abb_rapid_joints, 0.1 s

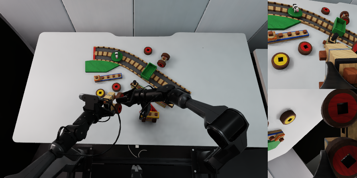R joints 40 107 -58 -84 -42 -82, 257 100 179, 5 89 -46, -69 36 63, 51. L joints -31 55 -15 -35 -7 13, 236 167 185, 73 -35 -59, -21 -93 28, 31. Camera -5 37 954, 37 1 -93, 2 -100 0
T_ROB_R: MoveAbsJ [40.1,107.5,-58.4,-83.6,-41.9,-81.7], vmax, fine, tool0;
T_ROB_R: g_MoveTo 51.4;
T_ROB_L: MoveAbsJ [-30.8,55.3,-15.0,-35.4,-7.3,12.7], vmax, fine, tool0;
T_ROB_L: g_MoveTo 31.2;

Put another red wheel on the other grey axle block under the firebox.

T_ROB_R: MoveAbsJ [40.0,108.2,-59.1,-83.6,-42.8,-81.6], vmax, fine, tool0;
T_ROB_R: g_MoveTo 36.2;
T_ROB_L: g_MoveTo 15.0;
